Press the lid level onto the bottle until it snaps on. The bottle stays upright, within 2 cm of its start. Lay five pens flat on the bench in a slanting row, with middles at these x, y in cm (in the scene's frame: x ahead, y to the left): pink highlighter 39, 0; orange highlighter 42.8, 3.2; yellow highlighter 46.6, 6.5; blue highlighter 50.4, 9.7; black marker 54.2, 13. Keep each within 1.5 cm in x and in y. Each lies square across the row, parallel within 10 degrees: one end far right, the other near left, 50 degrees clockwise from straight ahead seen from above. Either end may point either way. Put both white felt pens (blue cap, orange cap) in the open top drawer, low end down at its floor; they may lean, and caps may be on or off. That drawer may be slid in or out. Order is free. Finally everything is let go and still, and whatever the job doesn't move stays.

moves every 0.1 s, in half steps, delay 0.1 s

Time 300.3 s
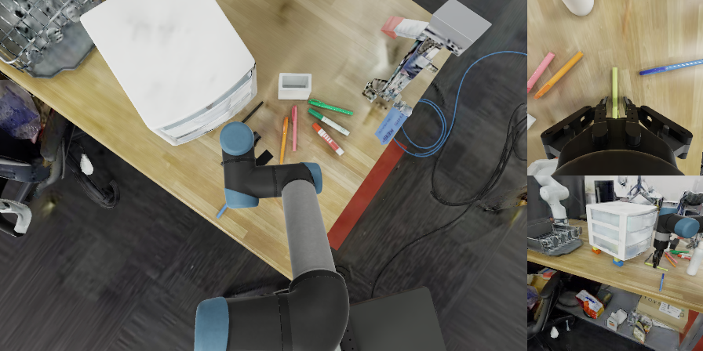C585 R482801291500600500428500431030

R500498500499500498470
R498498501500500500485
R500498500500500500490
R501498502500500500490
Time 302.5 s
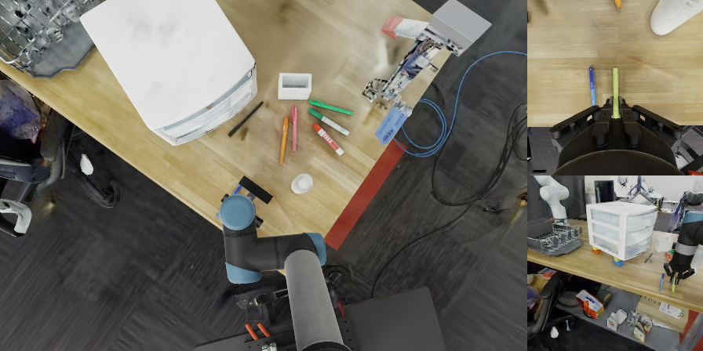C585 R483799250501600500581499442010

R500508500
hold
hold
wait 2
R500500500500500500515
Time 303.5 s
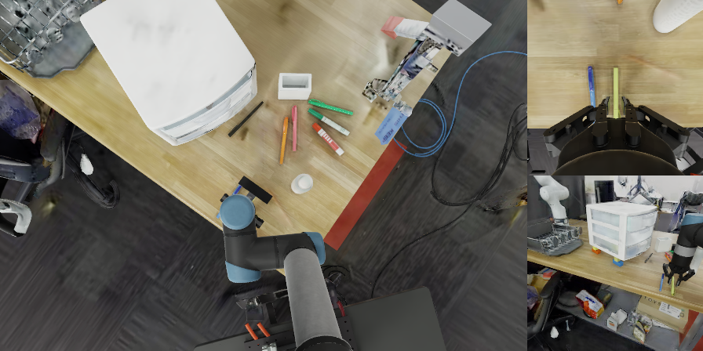C585 R483799250501600500582500442025

R491456546527480499500
R484466575544468496516
R481470590553460493516
R478478601561456487515
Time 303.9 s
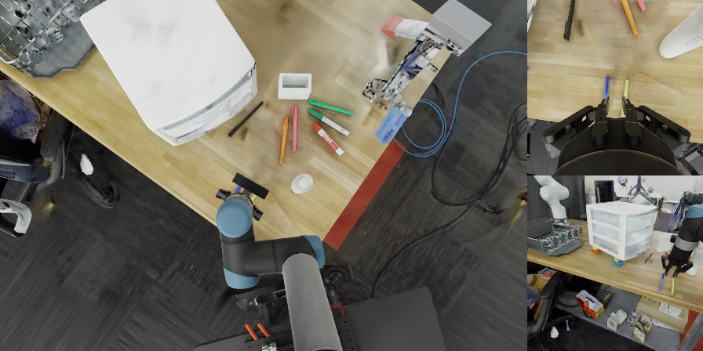C585 R481792260500598520589509455033

R479478603564456483500
R479482603563458477500
R477482604562460475500
R480494596553468476500
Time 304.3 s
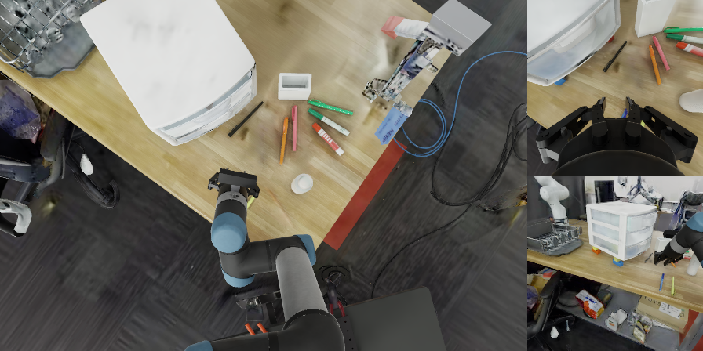C585 R477788279500582557598510485041

R483502589545474478500
R490518569526486486500
R495526553512494493500
R498522526
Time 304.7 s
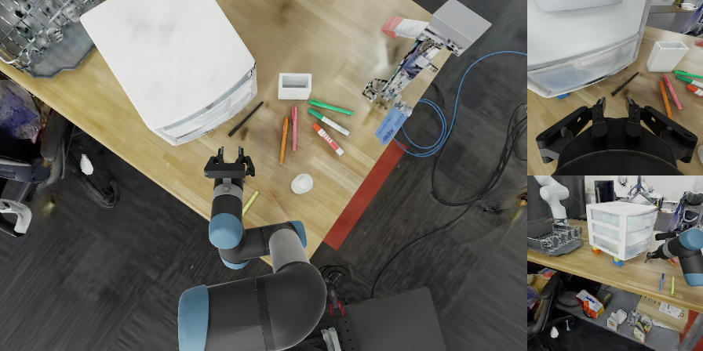C585 R475788294499566575600500501041

R500510512
hold
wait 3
R501512513
R498526526
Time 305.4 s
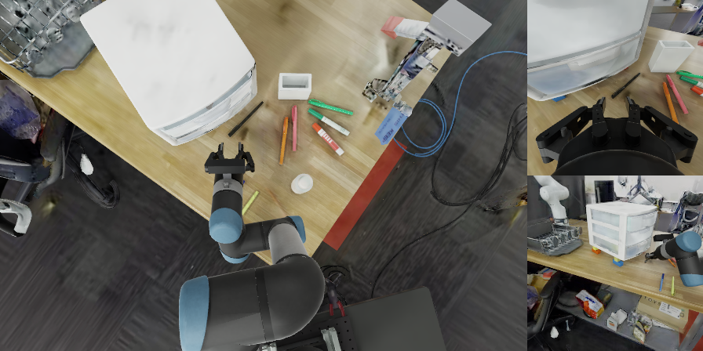C585 R475790297499565576600500501041

R498542547
R497550557
R499544548
R499532535
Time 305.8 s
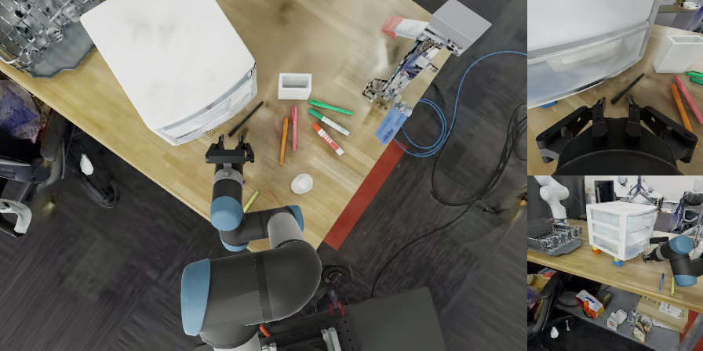C585 R474797305499565576600500501041

R501514513
R499506507
R505502497497508499500
R509500495496516500500
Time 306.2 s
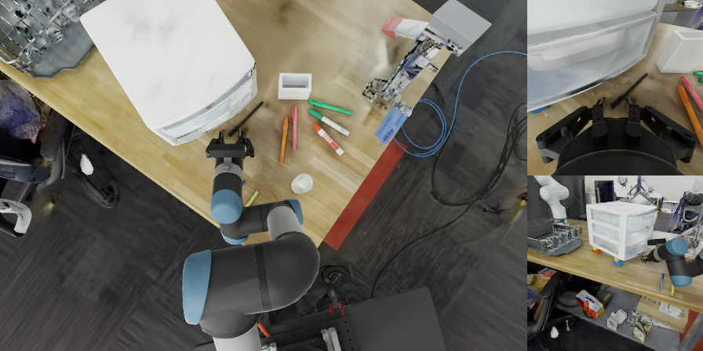C585 R474800308500566576600500501041

R513500491496526500500
R513496491498528501500
R511496491500530500500
R512494493500528500500
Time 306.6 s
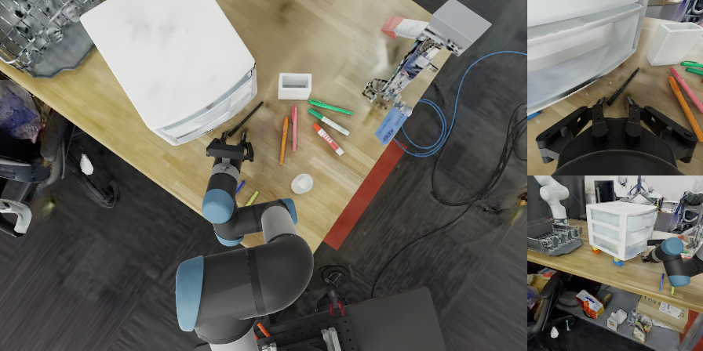C585 R476801306511568573599499486041

R512494493500530500500
R511492491500530500500
R511494491503530501500
R511494491504528500500
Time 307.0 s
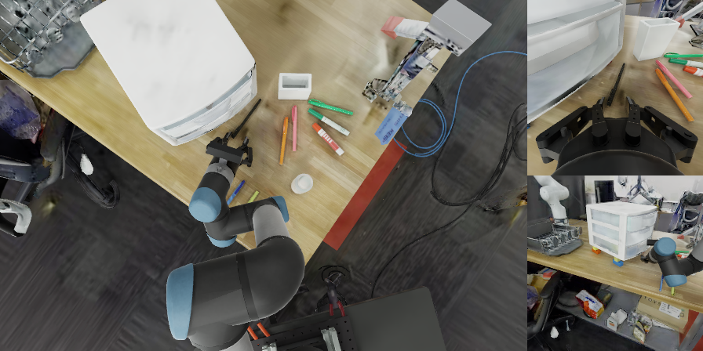C585 R479801304525568569595499467041

R512494493506526499500
R510496492504526498500
R506496494502516499460
R501496497500506500460
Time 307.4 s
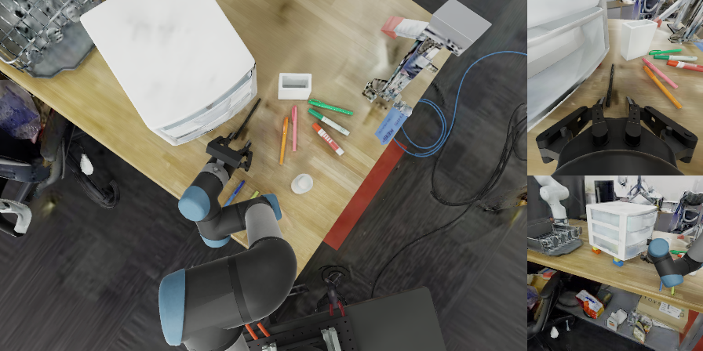C585 R481801303536566566588499452041

R498494501503500501460
R498494501503500501475
R500496500501500502490
R500498500500500500492
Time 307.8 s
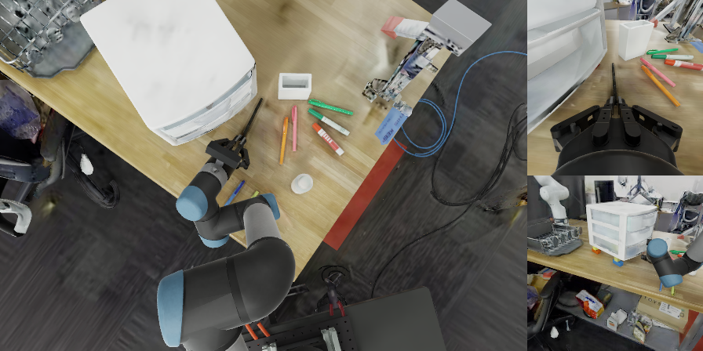C585 R481800303537565566587500451008

R500496500500500500492
R500496500500500500492
hold
hold
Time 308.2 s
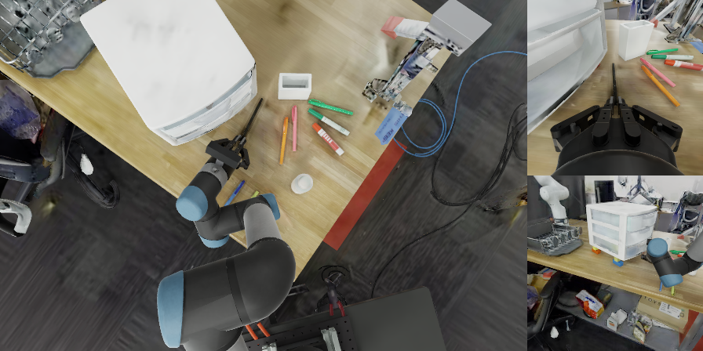C585 R481800303537566566587500451008

hold
hold
R500488488
R500478475
R489464442500502500492
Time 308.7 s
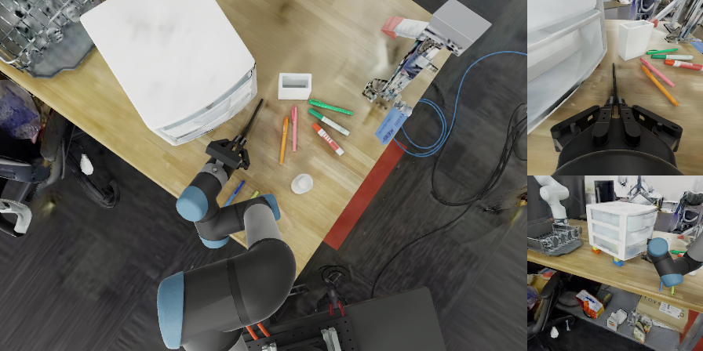C585 R481799301537566566587500451008

R478460419
R452468392500506500492
R434480381500510500492
R420492375500512500492
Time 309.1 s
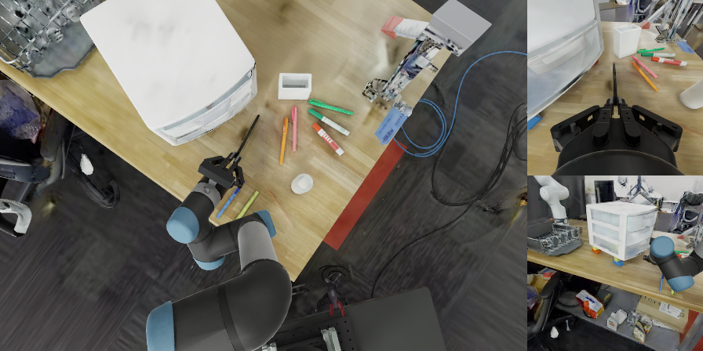C585 R476793286539566565586499449008

R420496375502512499492
R429504393502510499492
R441508409500508500492
R468522449
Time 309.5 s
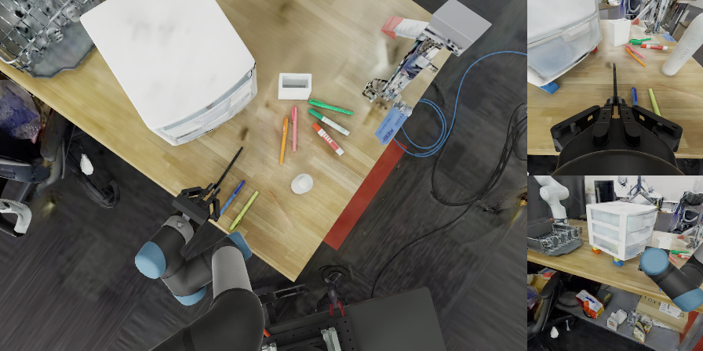C585 R462793265543565562582499443008

R487532477
R503536501
R505530504
R503518505
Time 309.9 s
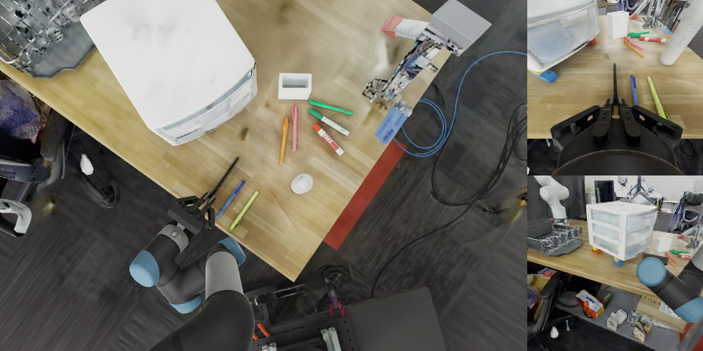C585 R460798261544566561582499442008

R502510504
R499504503
R500504500
R500504500
R500504500
hold
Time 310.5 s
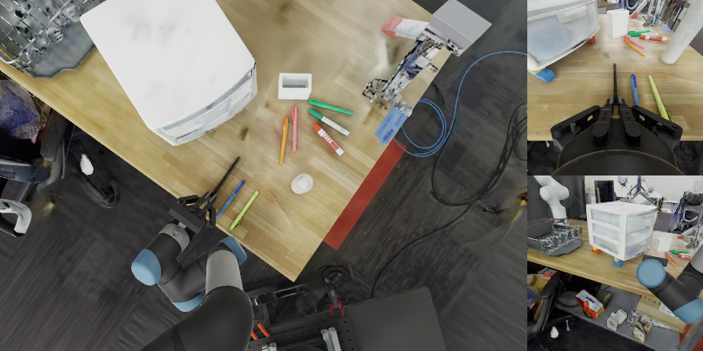C585 R460799261544566561582499442008

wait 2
R490500485
R479496470
R468496454
R466498450
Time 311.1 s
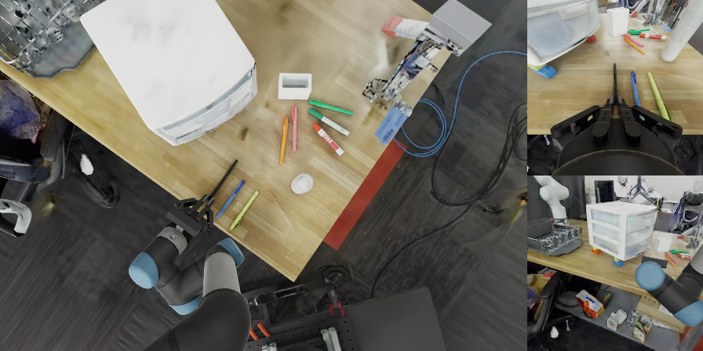C585 R458800258544566561582499442008

R471500456
R480500468
R491498484
R496496493
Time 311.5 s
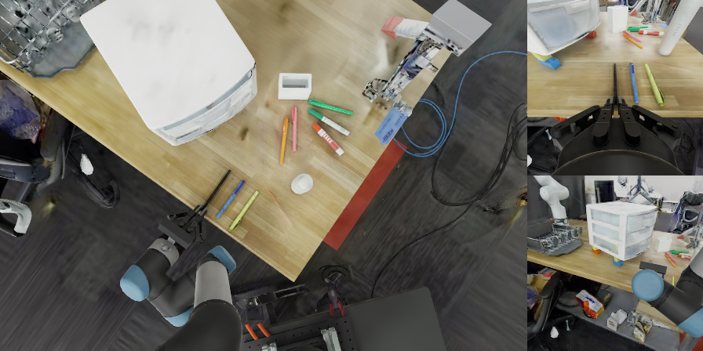C585 R453800251544566561582499442008

R500496500
R500496500
R500496500
R500496500
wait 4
R499498498502502499517
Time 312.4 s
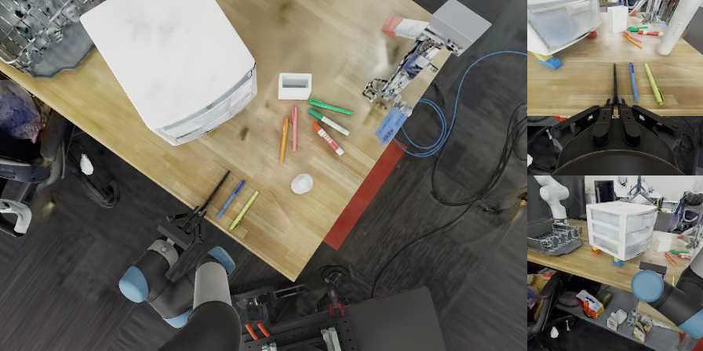C585 R453800251544566561582499442008

R499498498502502499517
R497484495500500500517
R495470491498500501507
R510462501492496502500
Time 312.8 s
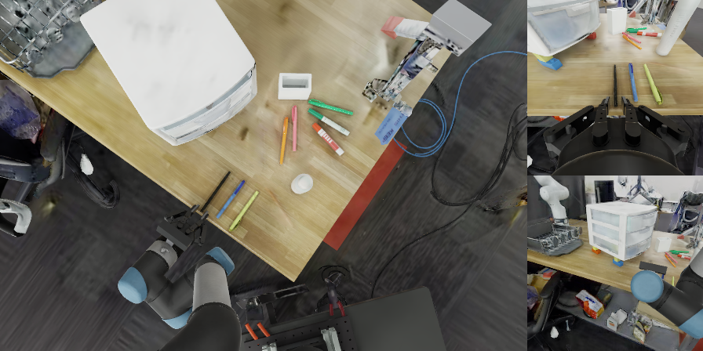C585 R453798250544565561581499442025

R526464518489494504500
R560474547476488506500
R580478563470486507500
R603484580464482509500
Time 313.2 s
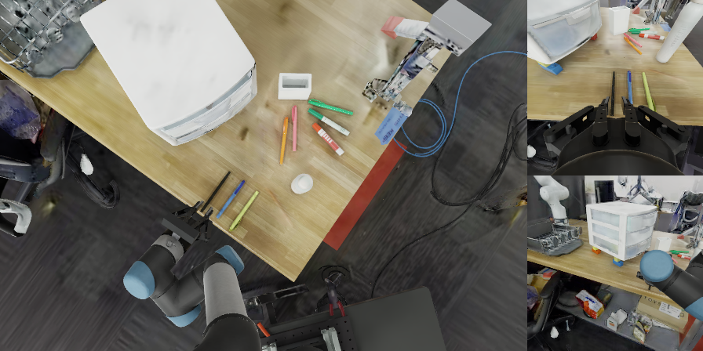C585 R459792254539573556584496446025

R609486586463478511500
R615488592462476514500
R615488592462476514500
R613488593463476516500
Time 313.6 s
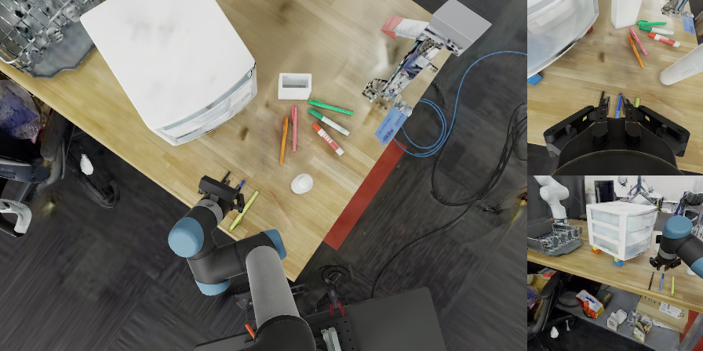C585 R478790270527587542591491460025

R613488593465474515500
R612490591467474518500
R609490591468474517500
R593496577475480516500
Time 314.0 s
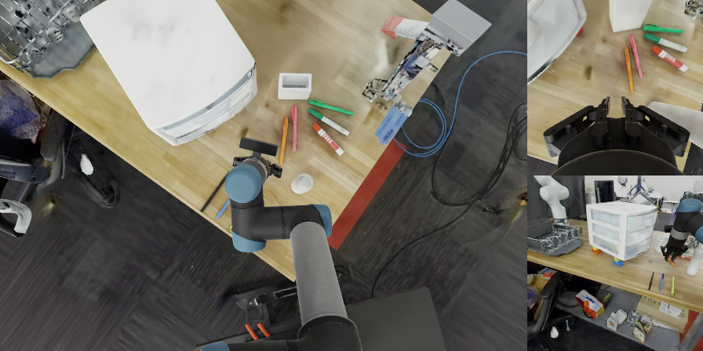C585 R499788286512596524597494478025

R577502565478482514500
R546520538487490509500
R527530524491494505500
R507528505
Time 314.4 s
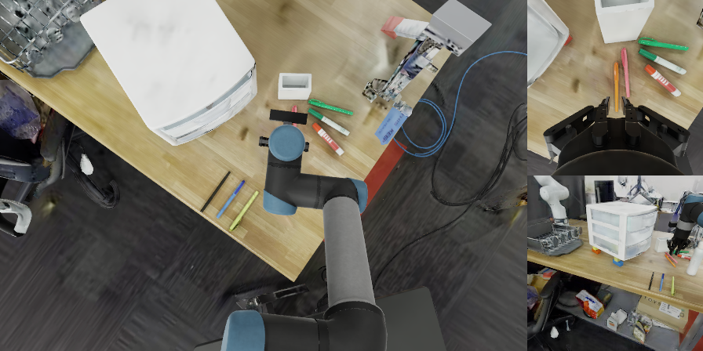C585 R511789297502599513599500488025

R505514504
R501504502
R501504502
R502504499
R502504499
hold
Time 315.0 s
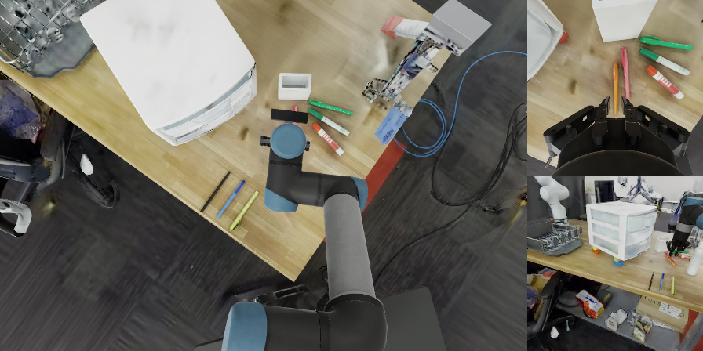C585 R512791297502599512599500488025

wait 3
R501514502
R500526504500498500500
R500542504
R501548506
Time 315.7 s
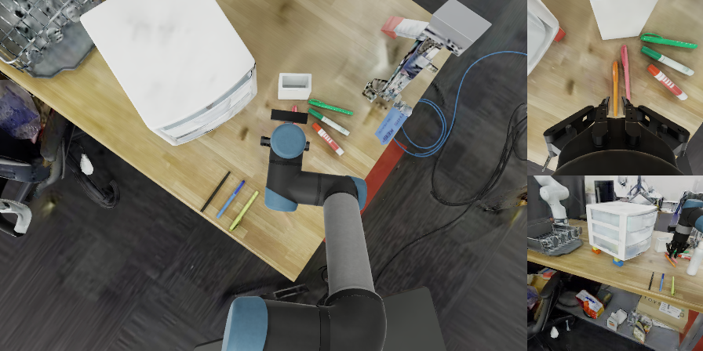C585 R512794298502599512599500489025

R500544504
R499534503
R500514500500498500475
R500502500500498500475
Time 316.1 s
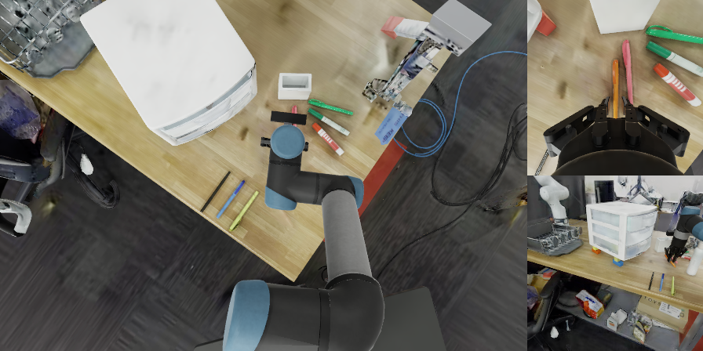C585 R512801298502599512599500489024

R500496500500500500477
R498496501503500501491
R498496501503500501490
R498496501500500500490
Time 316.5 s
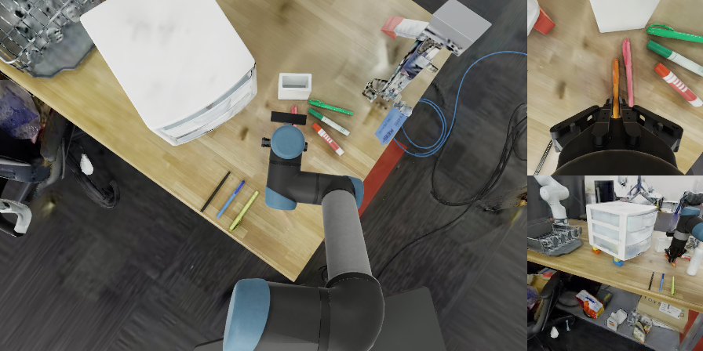C585 R512802298502599512599500489010

hold
hold
hold
hold
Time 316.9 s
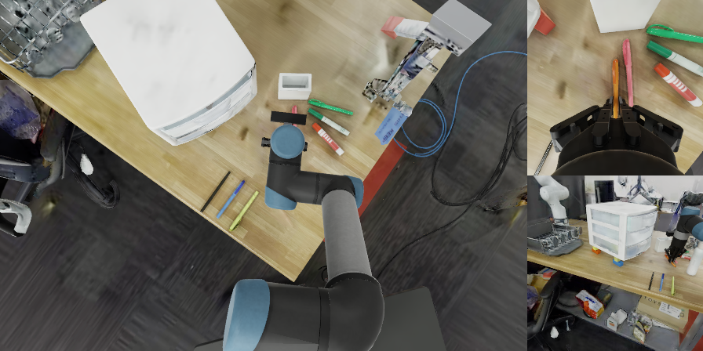C585 R512801298502599512599500489010

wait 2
R498484496
R497466495
R476458472499506498490
R455464452498514496490
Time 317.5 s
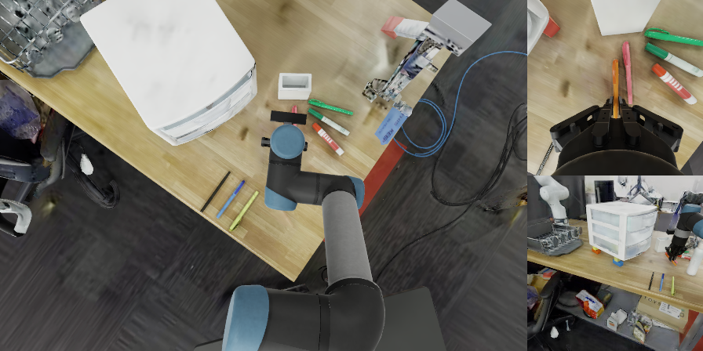C585 R512797298502599512599500489010

R431476412497524495490
R424482391499530494490
R431490367500534496490
R444494362502536499490
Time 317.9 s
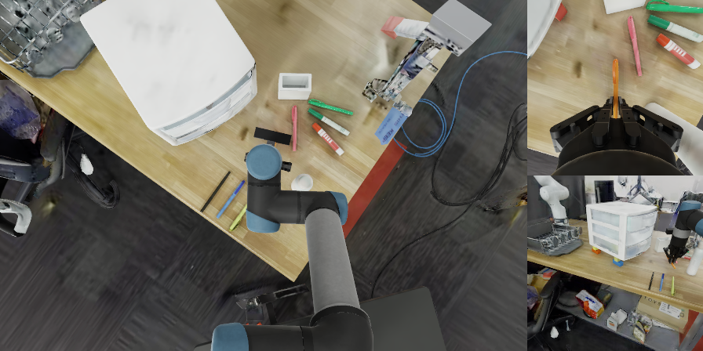C585 R500793282506599510597496474010

R461500355501536502490
R469504353502536504490
R477510359502534504490
R483514370505532504490
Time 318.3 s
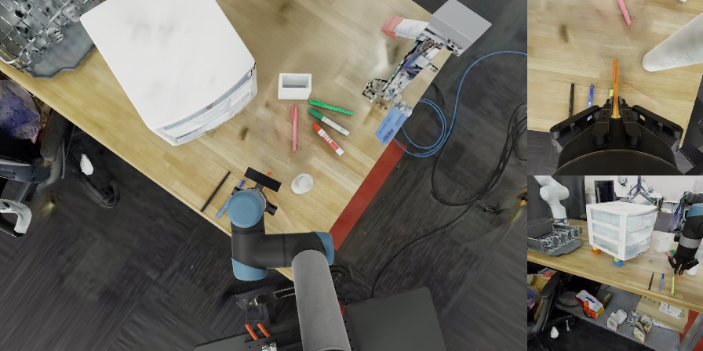C585 R492793256508599509588498453010

R489526410504522503490
R496536443503514501490
R497538479
R501532490
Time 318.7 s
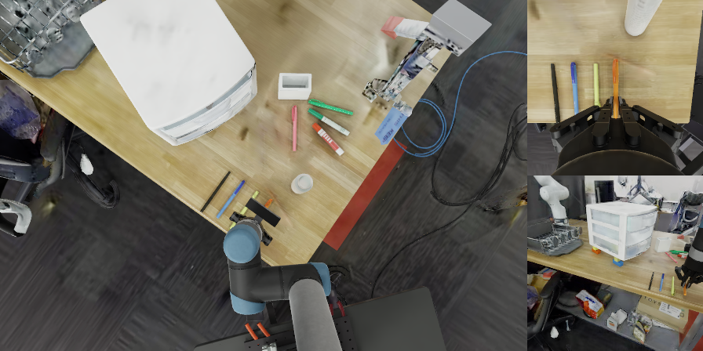C585 R491797240508599511581500442010

R501520497
R501510497
R501504497
R501504497
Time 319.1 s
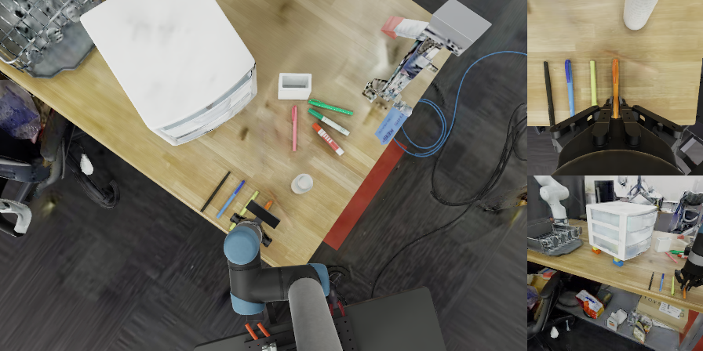C585 R491800240508599511581500442010

R501504497
R501504497
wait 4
R500500500500500500516
R500498500500500500516
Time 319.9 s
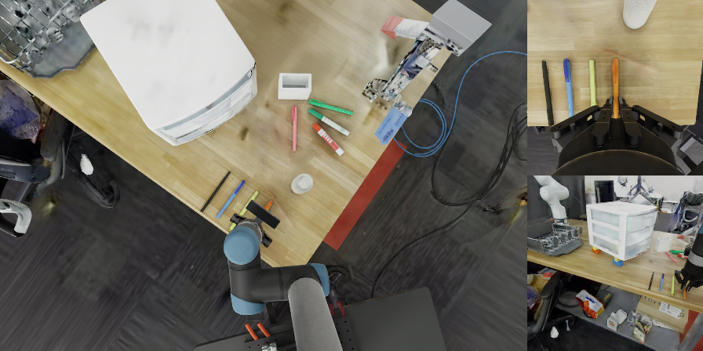C585 R491801239508599511581500442010

R499482503498498501516
R500464504498498501507
R504450541497492499500
R510448572496486497500
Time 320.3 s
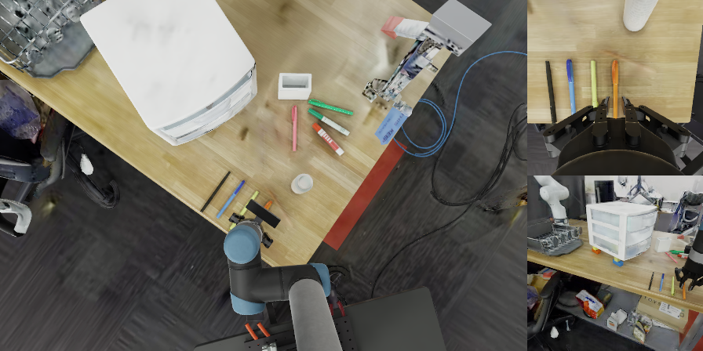C585 R491797240507599509582499443026

R518452620493476495507
R524456640493470495507
R536464656491466496506
R542470655492466498500
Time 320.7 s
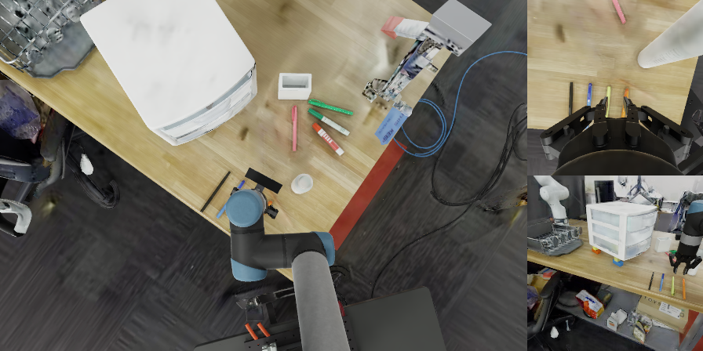C585 R494789261509599506589495456032

R556480652491466500500
R563486648493466504500
R577496640493466508500
R582502637494464510500
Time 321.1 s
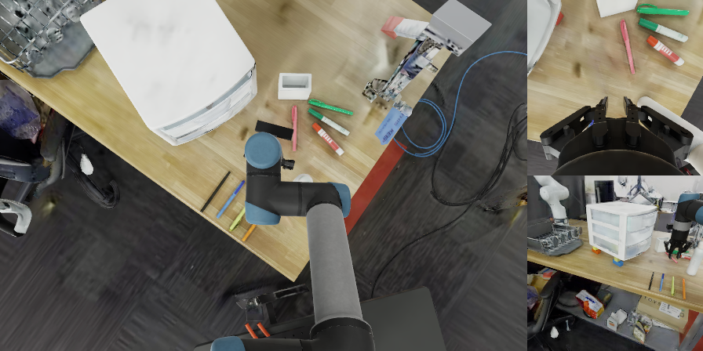C585 R504786288507600503597493476032

R581512618494468510500
R573516604496472509500
R548526563498484505500
R527532537500490504500
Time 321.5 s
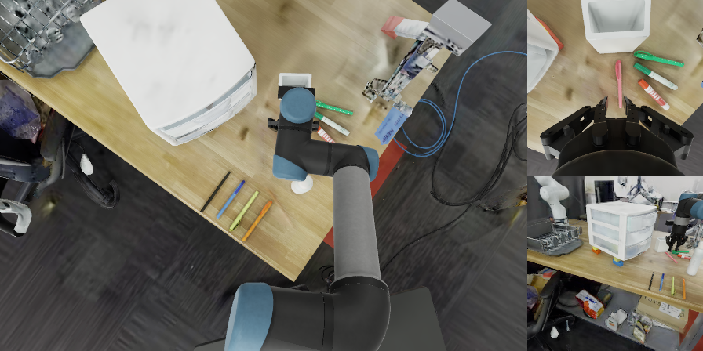C585 R518788308501600500600499495032

R508524510
R503510505
hold
hold
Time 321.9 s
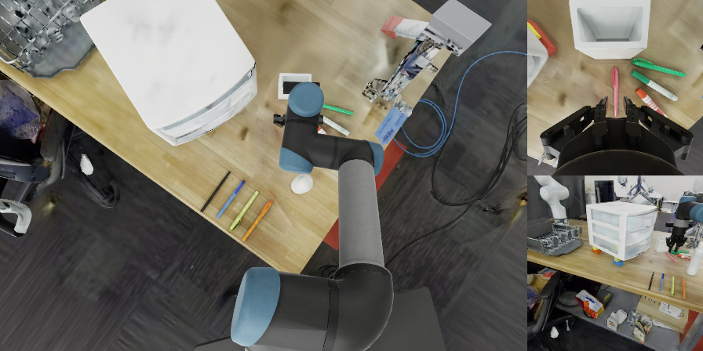C585 R520792311500600500600500498032

R501510502
R501524502
R500540500
R499548498
R499542498
R499534498
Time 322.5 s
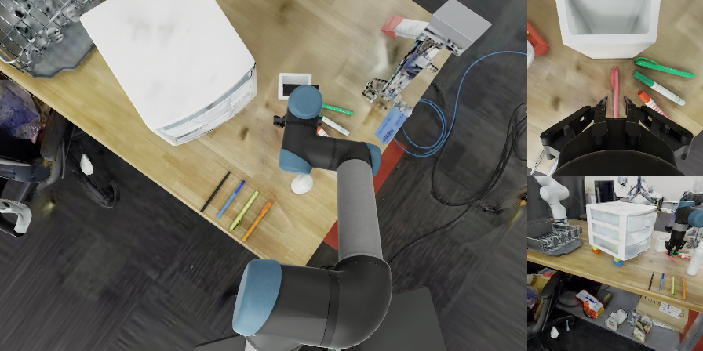C585 R521798311500600500600500498032

R499516498500500500468
R499506498500500500468
R499500498500500500469
R500500500500500500484
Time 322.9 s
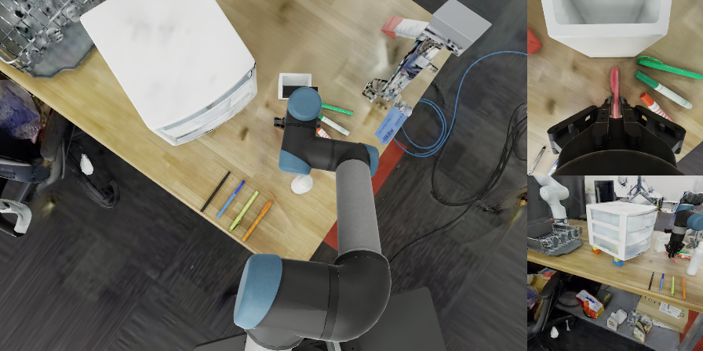C585 R521801311500600501600500498013

R500500500500500500490
R500500500500500500490
R498482496500500500490
R495464496
R474446466498508496490
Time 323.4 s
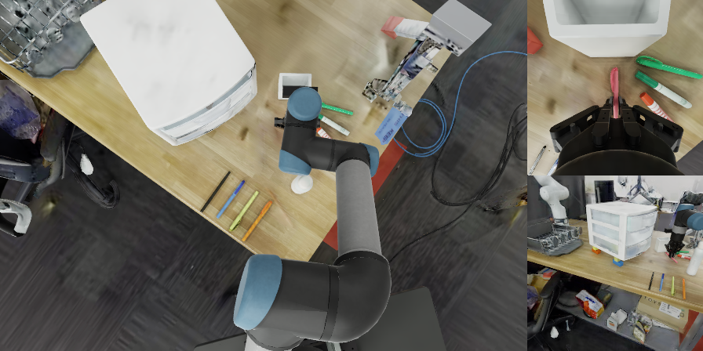C585 R520800311500600500600500498010

R454442441499516494490
R429440404499526489490
R421444390500530488490
R421454370500532488490
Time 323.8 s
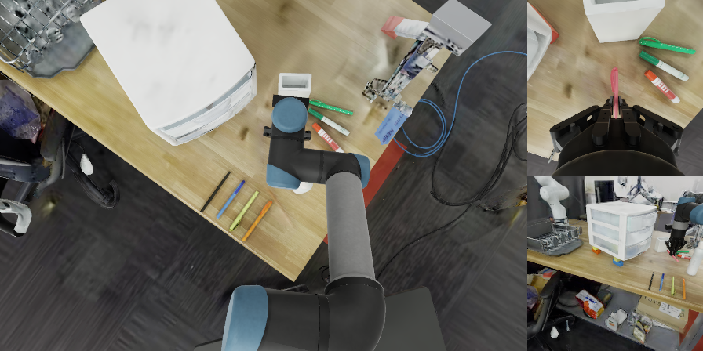C585 R512791299504600499599496487010

R430462365502534492490
R449480354503534496490
R464494351504536500490
R489514348505534504490
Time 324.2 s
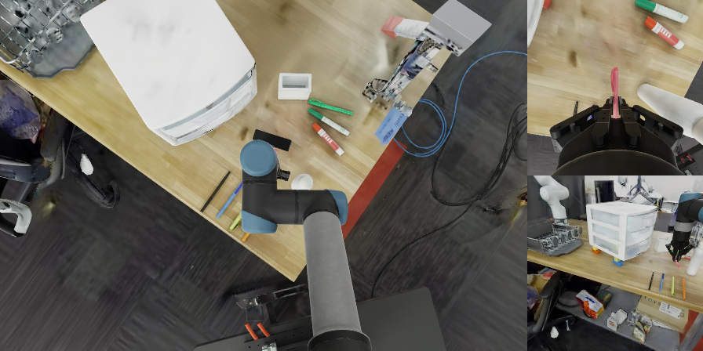C585 R500786273508600498594491466010

R504524349504532507490
R519538360503528510490
R523544371504526511490
R520548411505520509490
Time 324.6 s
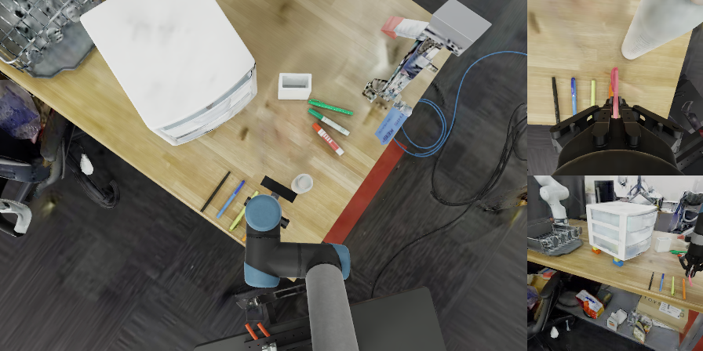C585 R501791246504600499586496448010

R514546442503514505490
R506540478
R503532489
R500518500
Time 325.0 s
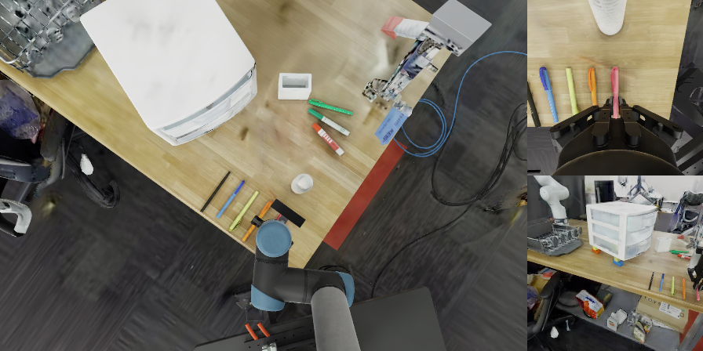C585 R503799236501600500581499442010

R499508498
hold
hold
hold
R500500500500500500516
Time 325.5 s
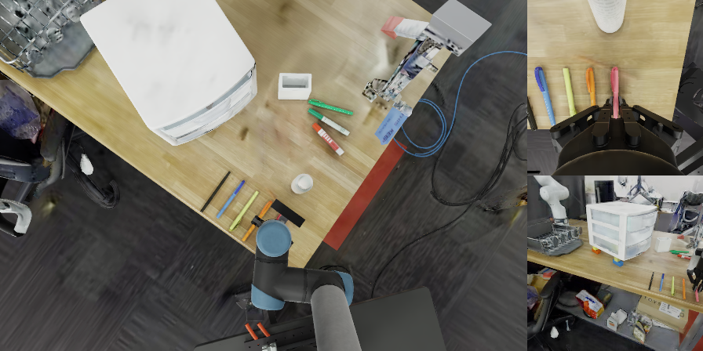C585 R503801236501600500581500442010

R500498500500500500516
R500480500500500500516
R500462500500500500507
R502420495
